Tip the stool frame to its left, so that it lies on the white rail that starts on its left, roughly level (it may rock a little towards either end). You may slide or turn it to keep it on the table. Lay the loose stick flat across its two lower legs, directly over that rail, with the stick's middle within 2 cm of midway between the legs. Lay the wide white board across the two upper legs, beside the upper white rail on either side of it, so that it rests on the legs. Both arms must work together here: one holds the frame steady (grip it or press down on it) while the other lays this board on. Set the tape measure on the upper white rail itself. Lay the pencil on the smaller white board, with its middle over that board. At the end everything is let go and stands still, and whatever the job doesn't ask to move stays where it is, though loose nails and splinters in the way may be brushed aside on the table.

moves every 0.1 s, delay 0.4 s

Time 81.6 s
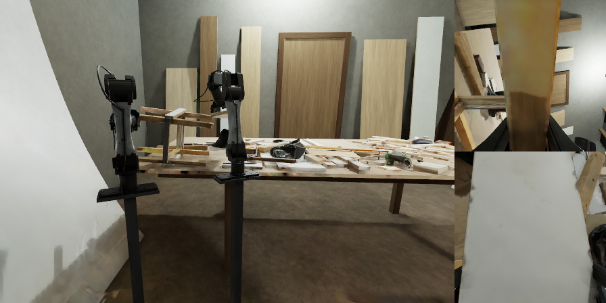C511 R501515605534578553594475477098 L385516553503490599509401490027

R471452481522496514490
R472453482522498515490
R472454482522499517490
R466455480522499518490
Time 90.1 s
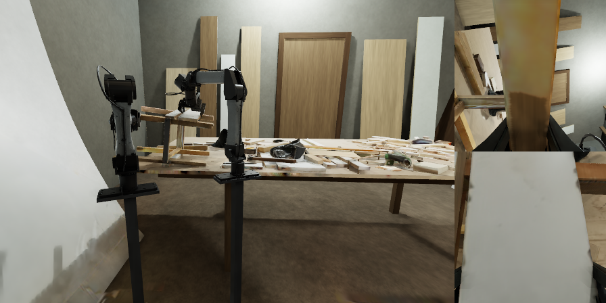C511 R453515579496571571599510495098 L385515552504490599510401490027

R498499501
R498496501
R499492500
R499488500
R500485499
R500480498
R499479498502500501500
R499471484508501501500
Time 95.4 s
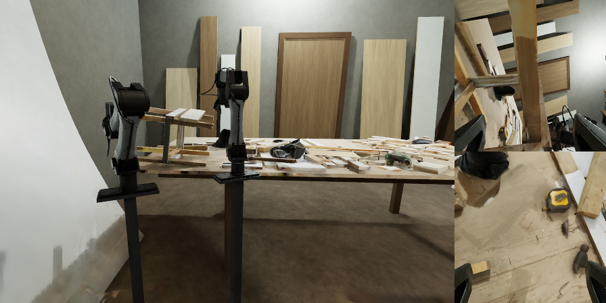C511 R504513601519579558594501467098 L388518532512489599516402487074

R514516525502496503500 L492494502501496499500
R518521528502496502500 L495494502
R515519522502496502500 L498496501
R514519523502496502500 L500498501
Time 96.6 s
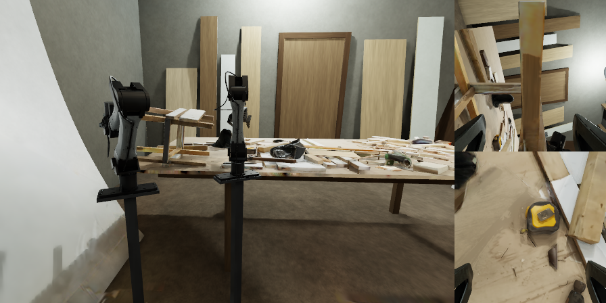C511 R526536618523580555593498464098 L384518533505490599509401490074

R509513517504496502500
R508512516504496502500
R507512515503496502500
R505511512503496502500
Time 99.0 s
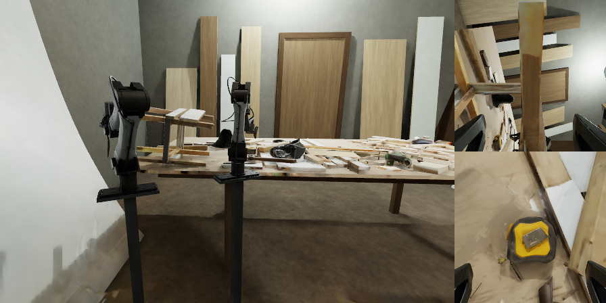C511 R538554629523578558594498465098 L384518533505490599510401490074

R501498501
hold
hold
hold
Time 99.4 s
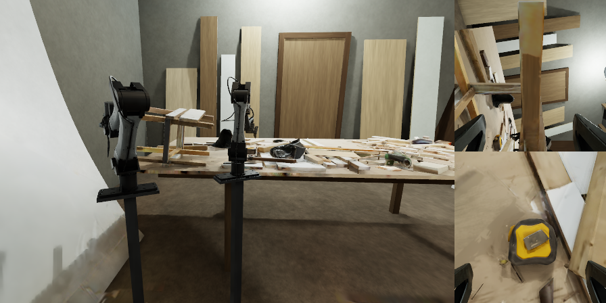C511 R538553629523578559594499466098 L384518533505490599510401490074

hold
hold
R504514505504500499500
R508527511509500497500
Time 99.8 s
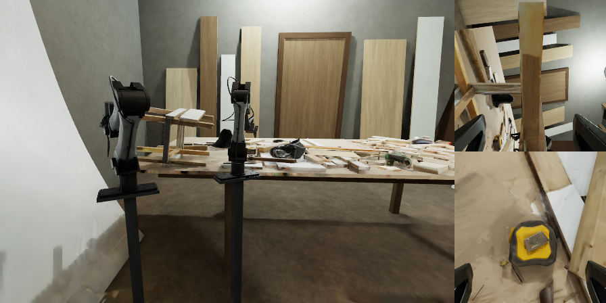C511 R538552630523577559594499466098 L384518533505490599510401490074

R509534511509501496500
R509541511508501496500
R509533514510500496500
R510525514511501495500
R508515509508501496500
R506513507506501497500
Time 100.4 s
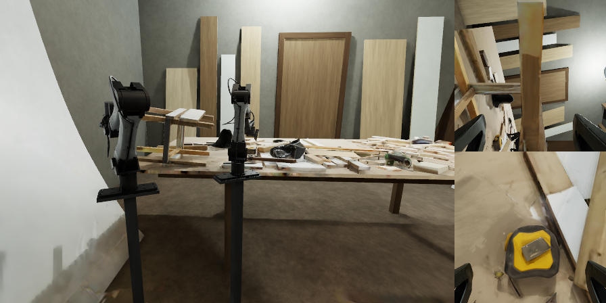C511 R540559632524573564594500465098 L384518533505490599510401490074

R505512505504501497500
R505516502502501498500
R504519498
R504518497
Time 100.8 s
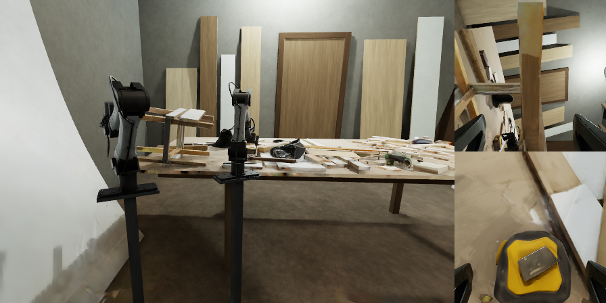C511 R541568636525567569594500465098 L384518533505490599510401490074

R503516496
R503517497
R503518497
R503518497
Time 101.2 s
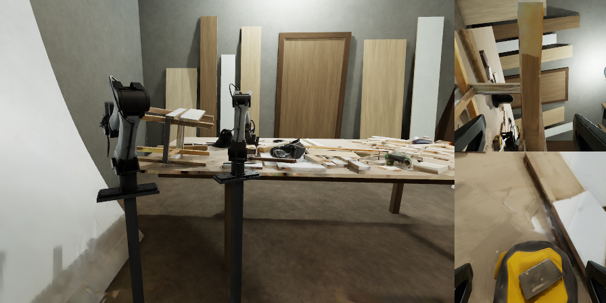C511 R542569639526564572594501465098 L384518533505490599510401490074

R503514496
R503510496
R503508495
R503508495
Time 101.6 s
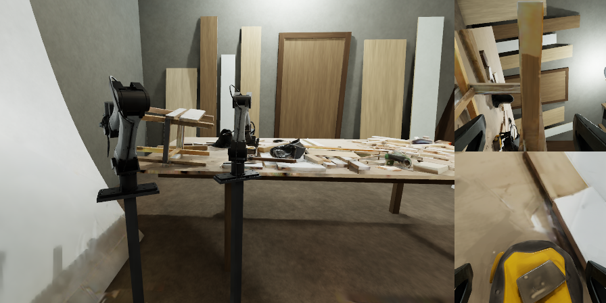C511 R543572640526564572594501465098 L384518533505490599510401490074

R503508495
R503508495
R502508495
R502508494
R502507495
R502506495
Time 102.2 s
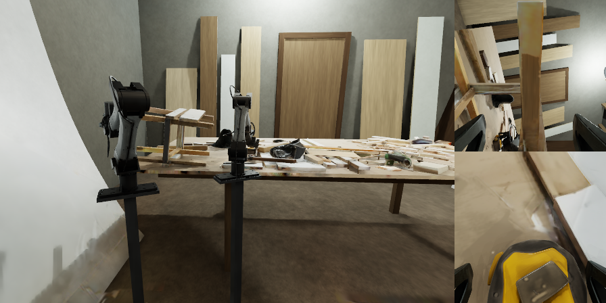C511 R543573640526564572594501465098 L384518533505490599510401490074

R502502497
R502501498
R502501498
R502501499
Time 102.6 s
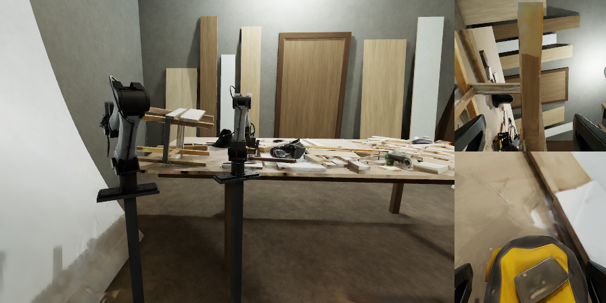C511 R543575639526564572594500466098 L384518533505490599510401490074

R502500499
R502500499
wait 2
R500501499499500500460
R500501499499500500460
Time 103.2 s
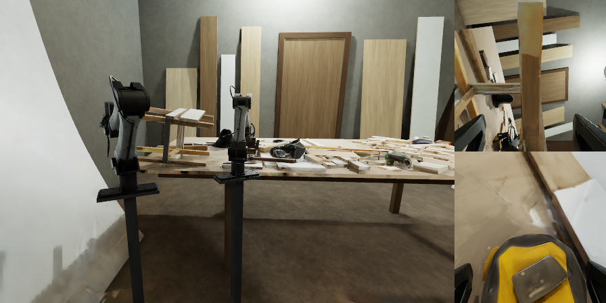C511 R543575639527565572594500465098 L384518533505490599510401490074

R498501500499500500460
R497501500499499500460
R498500500500499500460
R498500500499499500460
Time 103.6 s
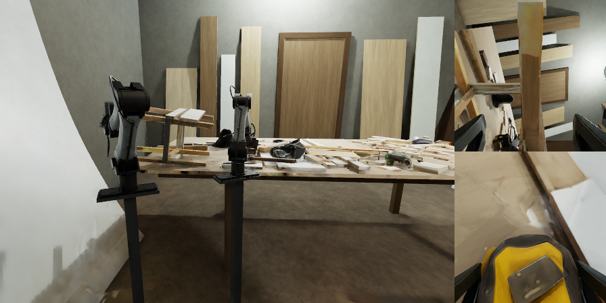C511 R544575639528564571593499464079 L384518533505490599510401490074

R497481499
R497461499
R489442495
R480424492499498500490
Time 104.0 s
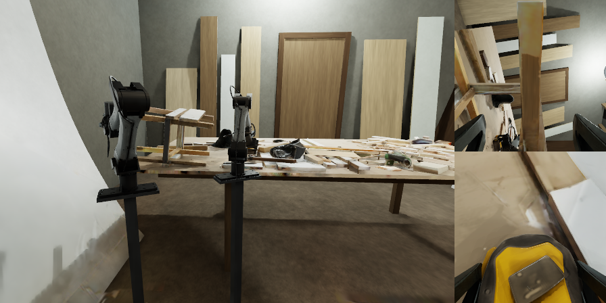C511 R544575639528564571593499464079 L384518533505490599510401490074

R483425497503498500490
R486430507509498499490
R479424506510498499490
R471417499508498500490
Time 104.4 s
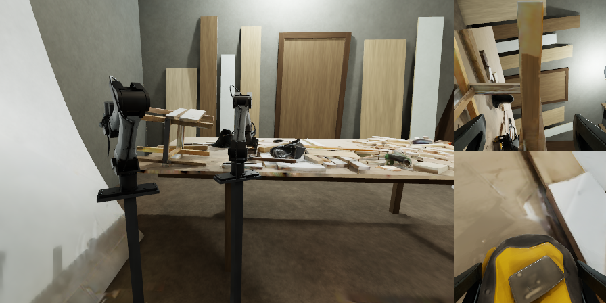C511 R543574635527571565593497464079 L384518533505490599510401490074

R473419502510498500490
R481424507514499500490
R480421501514499500490
R473417492510499501490
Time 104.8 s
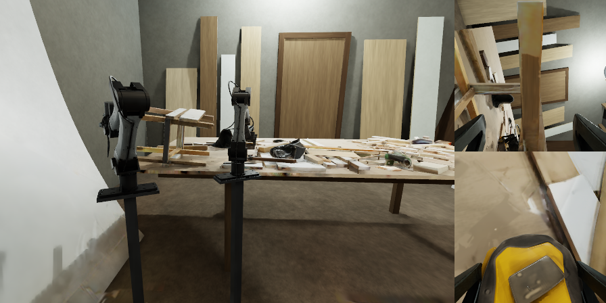C511 R540566632526575560594494466079 L384518533505490599510401490074

R475422495511499501490
R480426502514499501490
R478425496514499501490
R471421486511499502490
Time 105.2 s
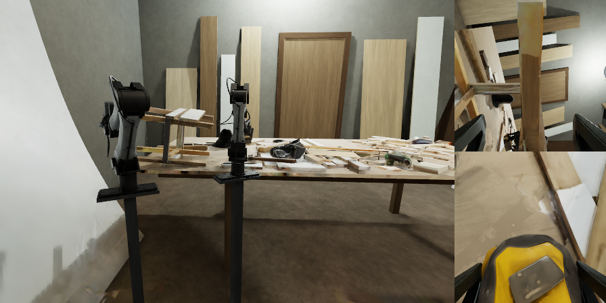C511 R534557631525575561595494469079 L384518533505490599510401490074

R473425489512499502490
R479429496514499502490
R478427490514499502490
R471424481512498502490
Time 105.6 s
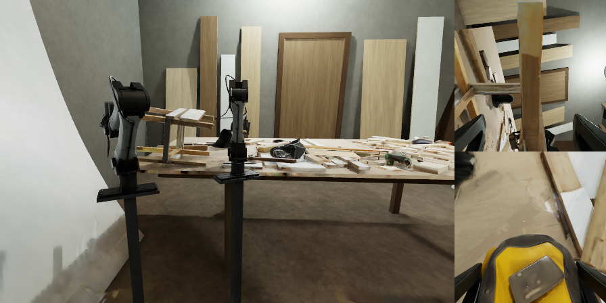C511 R527547627524577559595493471079 L384518533505490599510401490074

R473429483512498502490
R465420479515497503490
R478432486514499503490
R473431479513498503490
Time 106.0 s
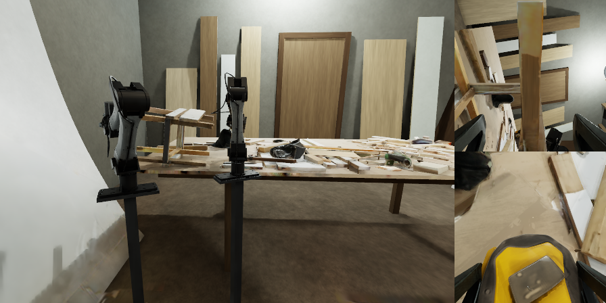C511 R521538624522577560596493473079 L384518533505490599510401490074

R465428473513496504490
R471434476513497504490
R465429472515496505490
R469433472515497505490
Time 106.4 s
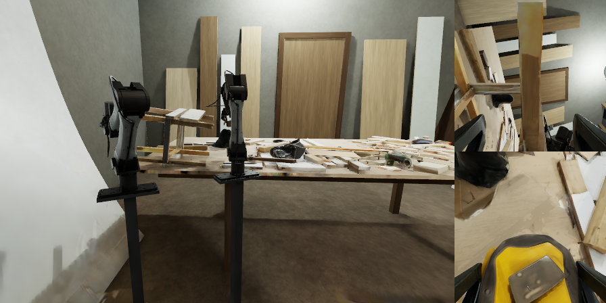C511 R511527618519576562597493478079 L384518533505490599510401490074

R466436471514496505490
R464438471515495506490
R477445478514497506490
R477448478514497506490
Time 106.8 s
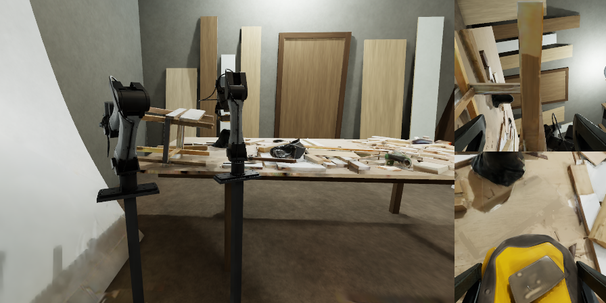C511 R501518611515576564599494484079 L384518533505490599510401490074

R474447478514496506490
R466445475515494507490
R474448479515496508490
R476449479516496508490
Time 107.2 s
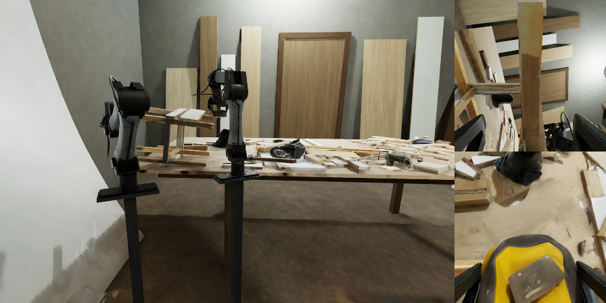C511 R491511604510574566599495491079 L384518533505490599510401490074

R474451479516496509490
R465451476516494509490
R472454480514495509490
R473455481514495510490
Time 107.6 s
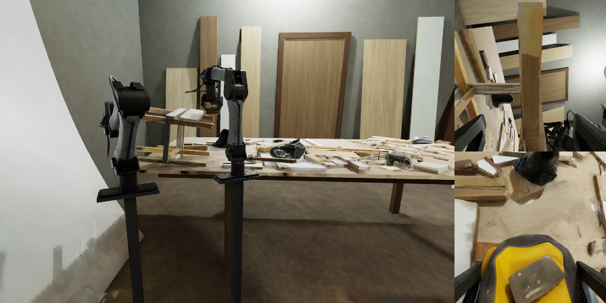C511 R480507599504573568600495499079 L384518533505490599510401490074

R466457479514493512490
R460458476514492512490
R471458481514495512490
R472460483514495513490
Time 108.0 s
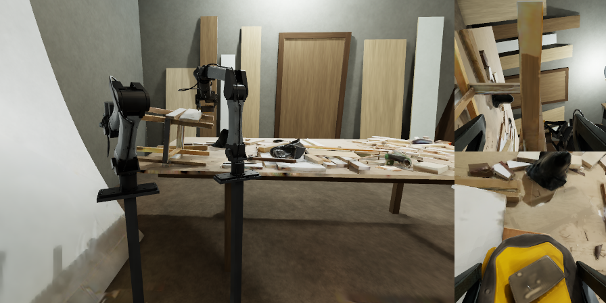C511 R472504594500570571600494506079 L384518533505490599510401490074

R471460483514495513490
R463461480515493514490
R471463484513495514490
R472466485513496514490
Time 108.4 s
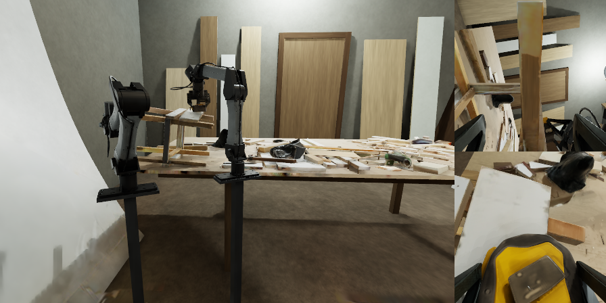C511 R460503588492569572599495516079 L384518533505490599510401490074

R471467484513496514490
R465468481513495514490
R470468484512496514490
R476468488511497515490
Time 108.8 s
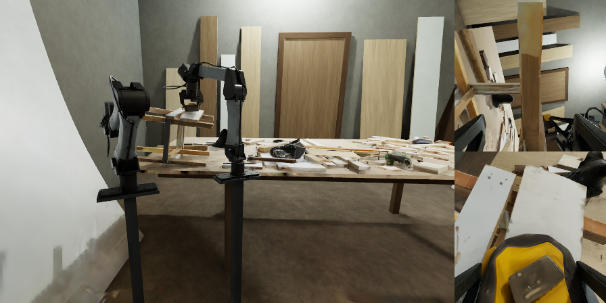C511 R450502582484566573597496525079 L384518533505490599510401490074

R480471491510499514490
R480473491509498513490
R480472491509498513490
R483473493508499513490
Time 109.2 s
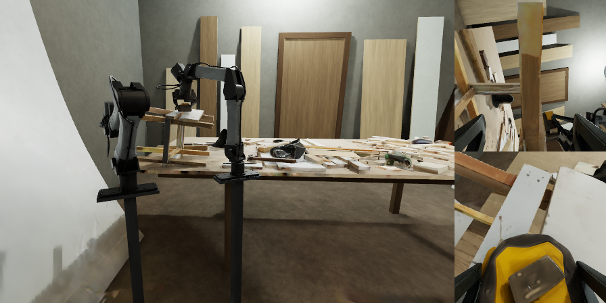C511 R440502576477563574595497532079 L384518533505490599510401490074

R485475495508500512490
R486476496507500512490
R486477496507500512490
R486478496507500512490
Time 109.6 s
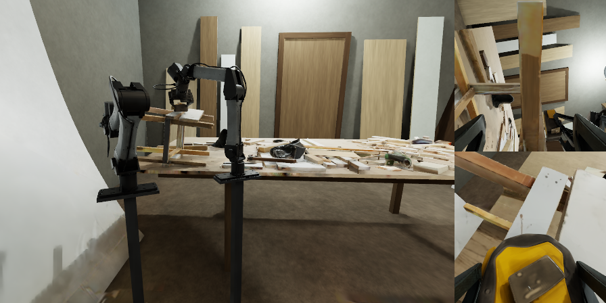C511 R435501573473560575593498536079 L384518533505490599510401490074

R485478496506500512490
R488477498506500512490
R490477500506501511490
R492476501506501511490
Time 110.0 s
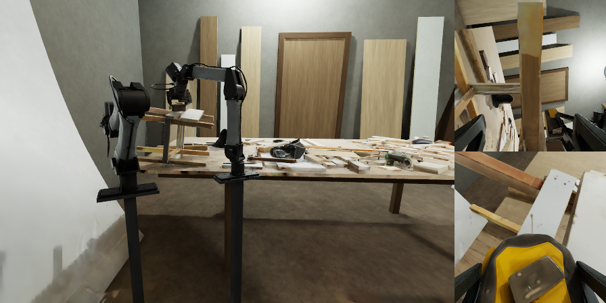C511 R433501571471559575593498538079 L384518533505490599510401490074

R492477500506501511490
R492477500505501511490
R492477500505501511490
R494478500505501510490
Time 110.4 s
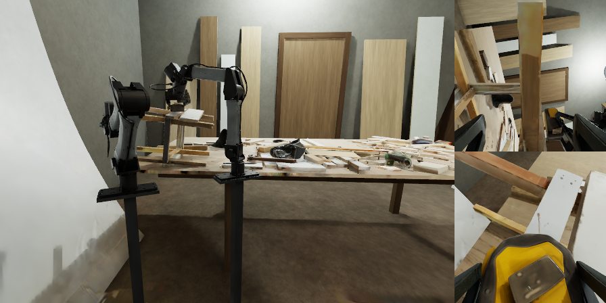C511 R431501570470558575592498538079 L384518533505490599510401490074

R496480501504501509490
R498483501503501507490
R500487500502500505490
R502489499502500503490
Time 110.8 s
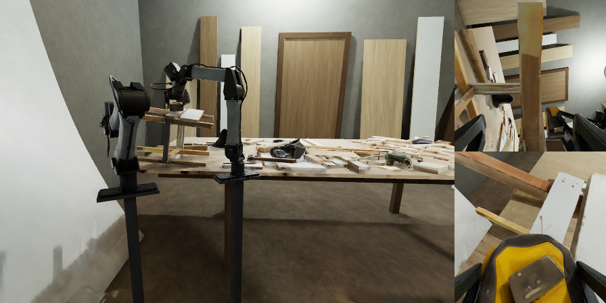C511 R430500570468557576592500538079 L384518533505490599510401490074

R502491499
R503492498
R503493498
R503494498
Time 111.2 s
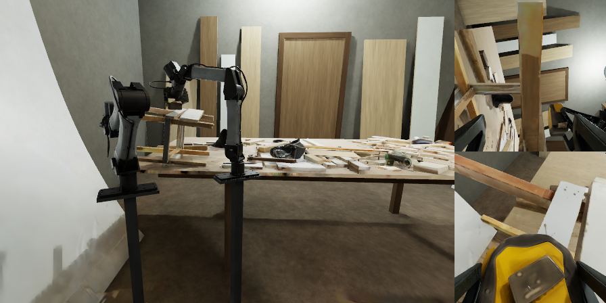C511 R429498571467553578593504537079 L384518533505490599510401490074

R502496499
hold
hold
hold
